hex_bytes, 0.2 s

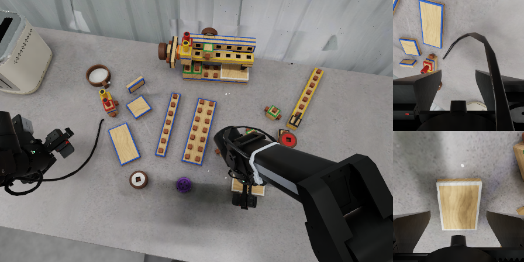R 150 721 134, 26 97 -4, 17 0 98, 84. L -319 578 173, 5 91 40, -80 28 -54, 50. Camera 757, 0 93 37, 100 0 0

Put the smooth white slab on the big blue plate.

7FB803897800800800149800800800800800800740
